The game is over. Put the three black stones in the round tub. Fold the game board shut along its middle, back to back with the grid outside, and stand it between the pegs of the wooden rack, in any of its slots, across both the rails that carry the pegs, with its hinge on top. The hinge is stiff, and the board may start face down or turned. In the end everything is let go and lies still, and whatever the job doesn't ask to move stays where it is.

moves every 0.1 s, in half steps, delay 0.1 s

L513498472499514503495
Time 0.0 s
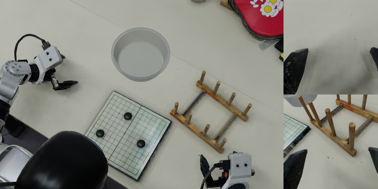C567 R547749314479547585597518514083e532729236 L450763380571561536543503410083e407729316

L523496445498530508495
L534492426498540511491
L538490424498542511494
L537494422497542509492
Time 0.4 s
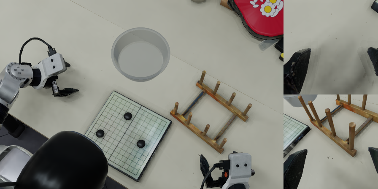C567 R547749314479547585597518514083e532729236 L454762371573564523527505404075e405727315

L535496420497542509494
L535496420498542511491
L535494420498542511494
L534496422496542512491
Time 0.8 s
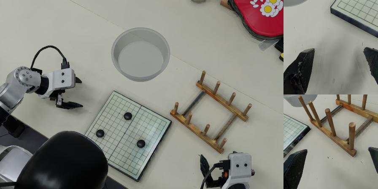C567 R547749314479547585597518514083e532729236 L460760358573569504501505400064e403724314

L531498421495540513494
L527498426496538512491
L524498435497532509494
L520498448496526508500
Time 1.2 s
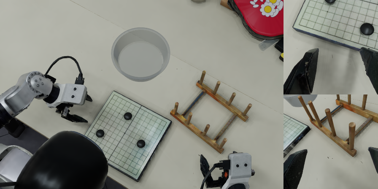C567 R547749314479547585597518514083e532729236 L466759345567573485476502403054e403722316

L512500468496516505500
L508502473498514504494
L508502476498512504494
L509500477499512506500
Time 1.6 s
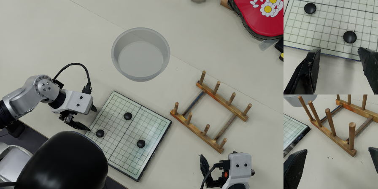C567 R547749314479547585597518514083e532729236 L468758339563574477465500406049e403721318

L507500481499510506500
L505502482499508506500
L505502482498508504500
L505502482498508504500
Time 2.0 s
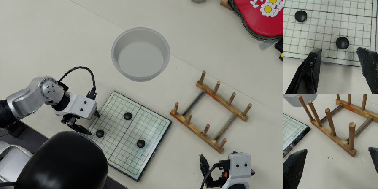C567 R547749314479547585597518514083e532729236 L470758335560576473459499409047e404721320

L504502485499508503500
L503502491
L501502494
hold
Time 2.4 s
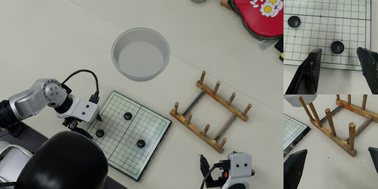C567 R547749314479547585597518514083e532729236 L471758333558576470455498411047e405721320

hold
hold
hold
L501512502
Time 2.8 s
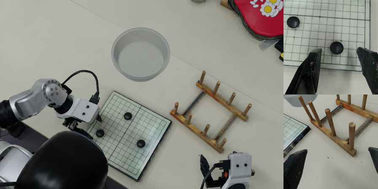C567 R547749314479547585597518514083e532729236 L471758333557576470455498411047e405721320

L504522499
L506524501
L506516501
L504514502
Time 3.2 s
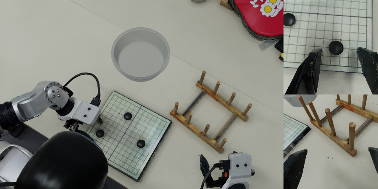C567 R547749314479547585597518514083e532729236 L471761332557576469455497411047e405722320

L504514499
L506516501
L507516500
L506516501
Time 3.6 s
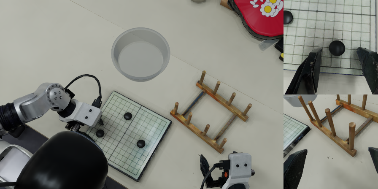C567 R547749314479547585597518514083e532729236 L471763332556577469455497411047e406723320

L504510499500500500462
L503504501500500500462
L502502499499500498476
L502502499499500498488
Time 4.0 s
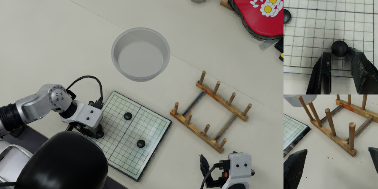C567 R547749314479547585597518514083e532729236 L472765332556577469454498411021e406724320

L500502500499500498488
L500502500500498500488
hold
hold
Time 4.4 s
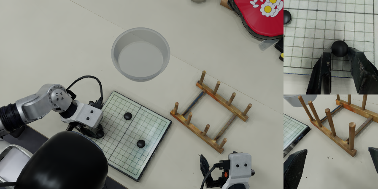C567 R547749314479547585597518514083e532729236 L472765332557576469454498411021e406724320

hold
hold
L508468516499488503490
L515436533499474503490
L528434551499466503490
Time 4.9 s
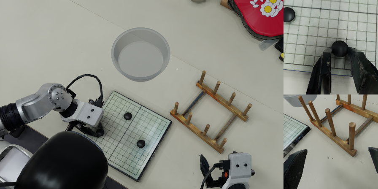C567 R547749314479547585597518514083e532729236 L473762334557577473459498409021e407724321

L532452561498464504490
L523476552498472504490
L520488554494470506490
L525488562496468505490
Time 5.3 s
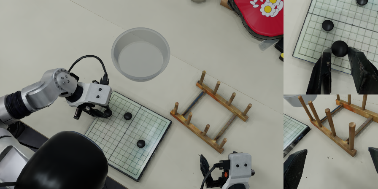C567 R547749314479547585597518514083e532729236 L478754344560578484477498403021e413723328

L525486555498472504490
L522490558499472506490
L527486564500468507490
L525484558501472504490
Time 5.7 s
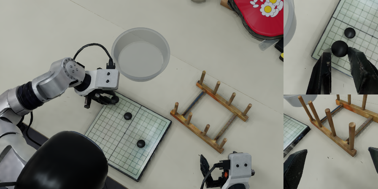C567 R547749314479547585597518514083e532729236 L484752354560580493494496400021e421722333

L521488563500470507490
L525484570502468506490
L524482561502472503490
L519494564501470504490
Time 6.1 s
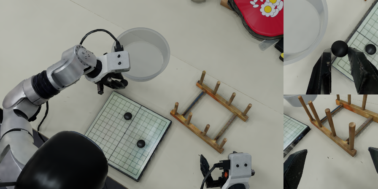C567 R547749314479547585597518514083e532729236 L489750364558581503512496401021e431720337

L523496574501468504490
L523496569502472503490
L514510570503474505490
L513522573505474504490
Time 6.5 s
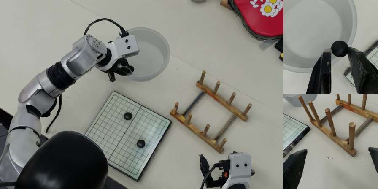C567 R547749314479547585597518514083e532729236 L493751375554583512529495404021e440718340

L517522575505476504490
L511512555504484502490
L509516538506492501490
L512520525507496500490
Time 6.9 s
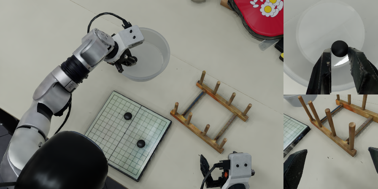C567 R547749314479547585597518514083e532729236 L494757384549585519542496409021e448716340

L519518521506500498490
L515510519506500498490
L515502519506500498490
L516498516506500498490
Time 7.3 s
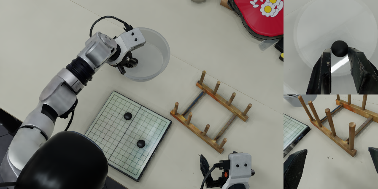C567 R547749314479547585597518514083e532729236 L495764386548585520544496410021e452716339

L516496516506502498490
L515494514508502497490
L515494514508502497490
L516488513508502497490
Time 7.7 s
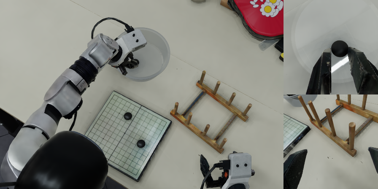C567 R547749314479547585597518514083e532729236 L496767387548585520545496411021e454716338

L511488509506502498516
L511484509506504498516
L513482508506504498511
L510484508504504499500
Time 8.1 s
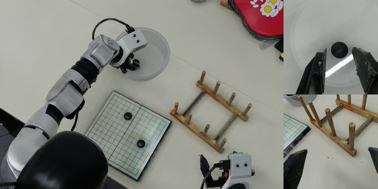C567 R547749314479547585597518514083e532729236 L496768388548585521545496411035e456715338

L510482508506504498500
L509484506506504498500
L511482505506504498500
L511484505
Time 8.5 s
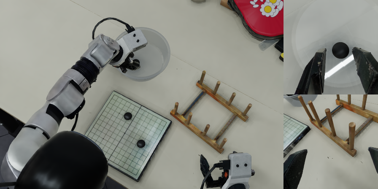C567 R547749314479547585597518514083e532729236 L497767388549585522545497411035e456715338

L508486504
L505488504
L504492502
L501496502
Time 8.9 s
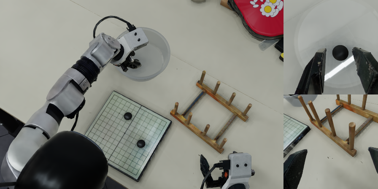C567 R547749314479547585597518514083e532729236 L498766389549584523544499410035e456715338

hold
hold
hold
hold
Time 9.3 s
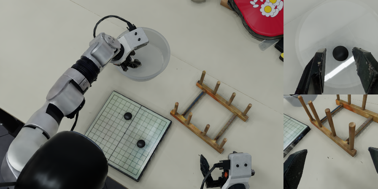C567 R547749314479547585597518514083e532729236 L498766389549584523544499410035e455715339

L500456486500506500500
L499412470499514498500
L500402432499526496500
L505420400498534494500
L501458391498536494500
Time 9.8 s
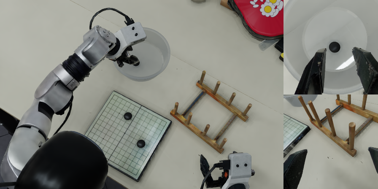C567 R547749314479547585597518514083e532729236 L496753384551584520536500407035e448715340

L499478399500532493500
L495494407499530491500
L500490442500518490500
L492500450500518490506
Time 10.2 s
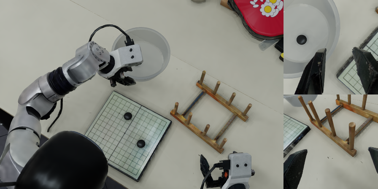C567 R547749314479547585597518514083e532729236 L495750366556582508517498401035e438720338

L485514445500520493506
L482522437502524492500
L491508455502518492500
L492506467502516492506
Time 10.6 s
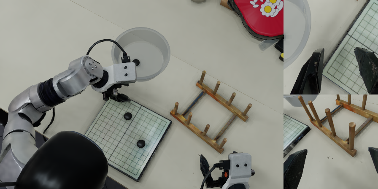C567 R547749314479547585597518514083e532729236 L492754356558581500504497400041e431725335

L490508471502512492506
L490512471500512493500
L493506476502510492500
L494504485501508494500
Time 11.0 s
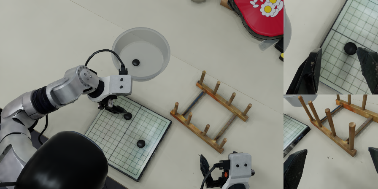C567 R547749314479547585597518514083e532729236 L490757350560580495495497400046e427727332

L494504487501506494500
L493502490
L493504490499502496500
L493502493501502497500
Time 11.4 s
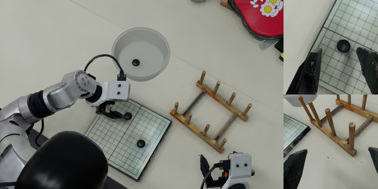C567 R547749314479547585597518514083e532729236 L489758347561579492490498400046e424728331

L492504491501504497500e484498494
L494502494
L498502497
hold
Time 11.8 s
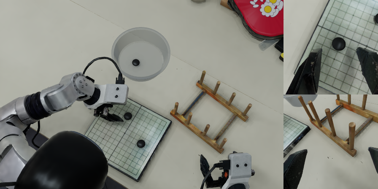C567 R547749314479547585597518514083e532729236 L488758345562578491487498401046e422728330

hold
hold
hold
L498498504
L498498504
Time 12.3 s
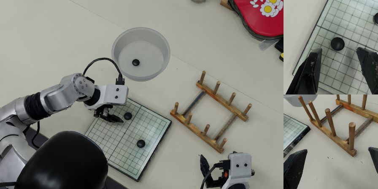C567 R547749314479547585597518514083e532729236 L488759345562578490487498401046e422728330

hold
hold
hold
hold
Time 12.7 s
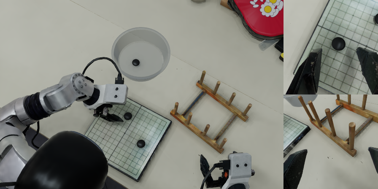C567 R547749314479547585597518514083e532729236 L488758345562578491488498401046e422728330

L504510499
L509518499
L511524498
L507518496
L504516499
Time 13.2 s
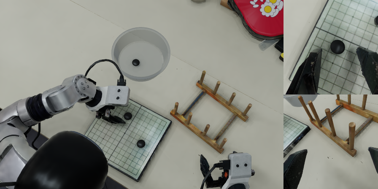C567 R547749314479547585597518514083e532729236 L490761345563577490488497401046e423729329

L506516498
L506518498
L506518498
L506518498
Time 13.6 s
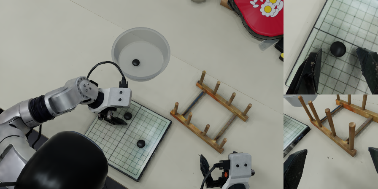C567 R547749314479547585597518514083e532729236 L491763344563577490488497401046e424730329

L503512498500500500462
L501506497500500500462
L501504497501500502476
L502502499501500502488
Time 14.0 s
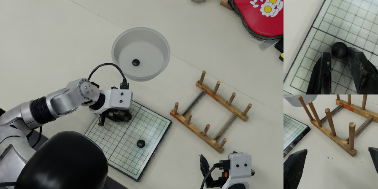C567 R547749314479547585597518514083e532729236 L491765344563577490488497401021e424731328

L502502499501500502488
L500502500501502502488
hold
hold
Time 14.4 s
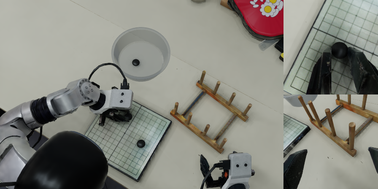C567 R547749314479547585597518514083e532729236 L491765344563577490488497401021e424731328

hold
hold
L501464509498492501490
L503430519498484501490
L507418536498472501490
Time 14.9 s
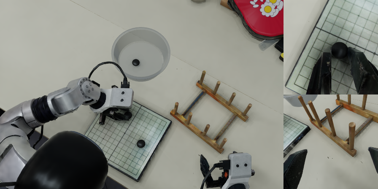C567 R547749314479547585597518514083e532729236 L492762346562578493491498400021e426730330

L507432546497464502490
L507460553496458505490
L506478559496456505490
L505486562496456505490
